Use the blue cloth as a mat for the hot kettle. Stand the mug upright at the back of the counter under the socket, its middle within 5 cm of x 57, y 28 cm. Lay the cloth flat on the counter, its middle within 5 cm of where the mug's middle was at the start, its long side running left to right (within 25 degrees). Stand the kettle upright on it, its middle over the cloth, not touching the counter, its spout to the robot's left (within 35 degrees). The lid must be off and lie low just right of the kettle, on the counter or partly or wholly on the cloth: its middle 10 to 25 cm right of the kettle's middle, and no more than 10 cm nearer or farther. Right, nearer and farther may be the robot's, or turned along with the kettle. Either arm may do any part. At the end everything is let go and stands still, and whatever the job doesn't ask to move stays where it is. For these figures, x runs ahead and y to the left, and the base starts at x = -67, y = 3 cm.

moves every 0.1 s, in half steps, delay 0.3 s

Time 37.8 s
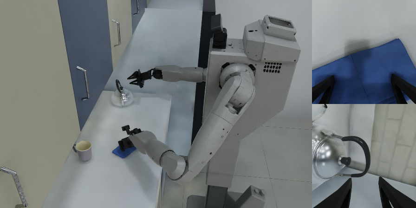C534 R447785737406535506465406494041e604765710 L450827615463580548582504557088e528764499 E500520

L517506574505466495500e528534589
L512504567505470495500
L511506561505470495500
L513478538503484495500
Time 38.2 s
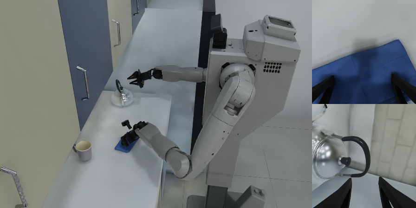C534 R447785737406535506465406494041e604765710 L449827628450578538564503577088e535774516 E500520

L518452519503496495500e497496505
L523432492505506503500e489486457
L517426469504510510500
L517430460504510510500
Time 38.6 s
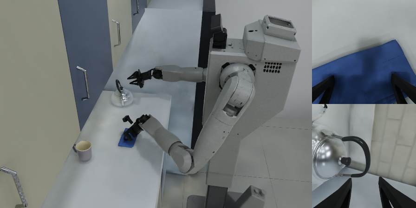C534 R447785737406535506465406494041e604765710 L453826637448579534554499584088e539778526 E500520

L527436467506510509500
R500496502 L517462479503506506500e492482455
L502488489e490486477
L491498495
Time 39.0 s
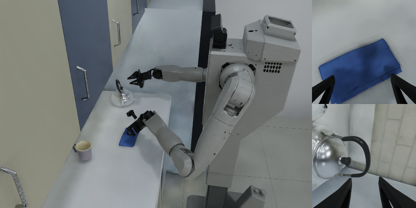C534 R447785737406535506465406494041e604765710 L458813633447575539559499581088e538776517 E500520

L492492501
L500500500
hold
hold
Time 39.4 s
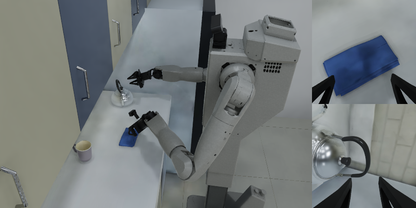C534 R447785737406535506465406494041e604765710 L460812631447575541561500579088e538775512 E500520

L498496498
L498496498
L498496500
L498496500
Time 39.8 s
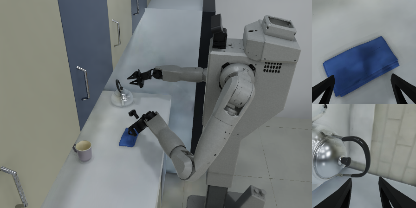C534 R447785737406535506465406494041e603765710 L459812631447574541561500580088e538774511 E500520

L498496500
L498494500
R500496498 L498494500
L500496500
hold
hold
L500496500
hold
L500496500
L500496500
L500496500
hold
hold
R500496500
hold
L500496500
R498496500
R500496502
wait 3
L500496500
R480500503 L500478476500502500500
R463504506 L500462451500504500500
R461498509 L501462447
R451496509 L493466436498502500500e480462430
R441502510500502500500 L502462439e477454425
R437506509 L498454441500504502500
R442502506 L489448435501502504500
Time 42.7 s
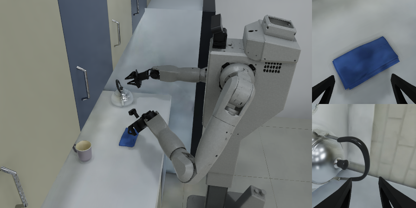C534 R440786738406535505465406495041e596765709 L460806623448574542562499578088e537771503 E500520

R448504505 L493450434501504504500
R454506504 L500458441e483442428
R462504501 L499460437500504500500e481434426
R469502499 L492450432
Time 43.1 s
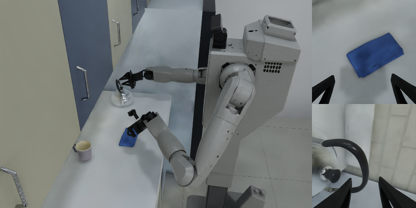C534 R429789740407535506465407495041e585765707 L460797612448573545565499576088e535764490 E500520

R476500500 L489446435501502504500
R486500500500498500460 L497454438
R493496497500498500460 L501456437500504500500e496428432
R498494498500500500473 L504458440e495424434
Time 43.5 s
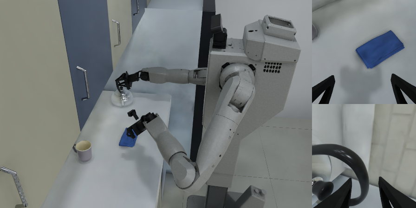C534 R423790741407535506465407495041e579765706 L460789600449572546567499575088e533753477 E500520

R498478500500500500483 L490448433499502504500
R498466500500500502483 L489448437501502504500
R498460500500500502483 L497458446500504502500
R496462503 L499472460
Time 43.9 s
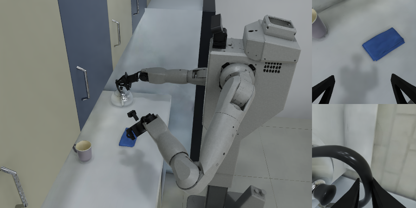C534 R423792740407536506464407495017e578765705 L462783591451573548569498573088e534744466 E500520

R495436505 L500462451500502502500
R493410507501500506490 L499448435502504502500e518416442
R492416510500500510490 L500460451e513434457
R486422515501502516490 L488476464
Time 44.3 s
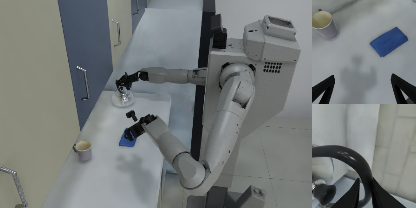C534 R424792739409540505459409495017e578764706 L461776580451572550571499571088e537733456 E500520

R484436513500502514490 L497492492
R487446506502500512490 L508500509
R487448506502500512490 L505498505
R485446507500500512490 L503498504
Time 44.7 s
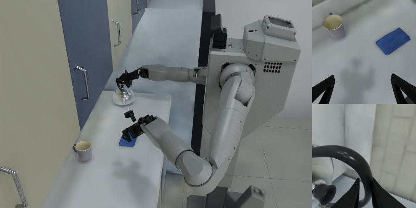C534 R424788739409541505458409496017e579764707 L459770572449571549571501571088e539725450 E500520

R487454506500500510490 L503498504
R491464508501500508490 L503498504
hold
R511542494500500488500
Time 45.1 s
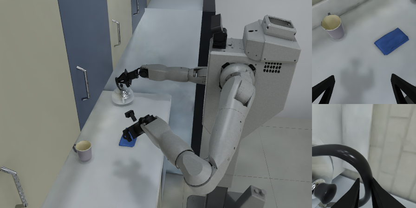C534 R422781739406535505465406496000e578763707 L460770573450571550571500571088e539725450 E500520

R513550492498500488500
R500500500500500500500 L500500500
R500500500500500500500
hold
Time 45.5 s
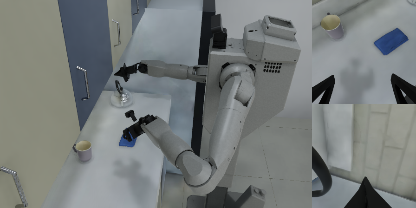C534 R421777740406534505466406495000e577762708 L460770573450571550571500571088e539725451 E500520

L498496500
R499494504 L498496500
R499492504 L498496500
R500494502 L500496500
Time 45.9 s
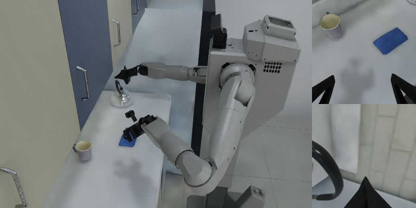C534 R422779739406535505465406495000e578763708 L460771573450571550571500570088e539725451 E500520

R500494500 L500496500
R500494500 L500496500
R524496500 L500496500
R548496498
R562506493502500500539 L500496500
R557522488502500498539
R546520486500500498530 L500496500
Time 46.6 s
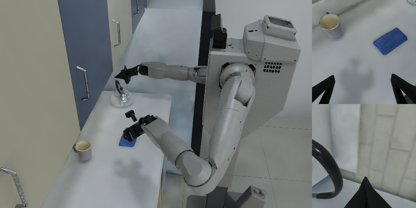C534 R423777739406534505466406495000e580763708 L460771573450571550571500570088e539725451 E500520

R538514487500500498509
R529506489
R521502494
R518502497
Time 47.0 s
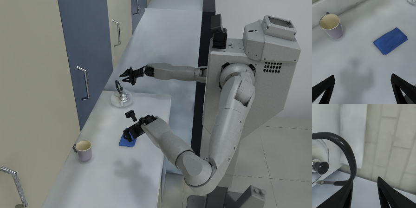C534 R433781738406535505465407494037e590764709 L460771573450571550571500570088e539725451 E500520

R518502497
R517504495 L500496500
R517504495
R515502495
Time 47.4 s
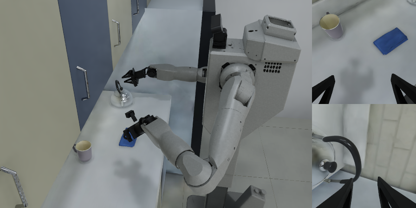C534 R437782736406535505465407494038e595765709 L460771573450571550571500570088e539725451 E500520

R510500498 L498496500
R504496501 L498496500
R502494502 L500496500
R502494502 L500496500
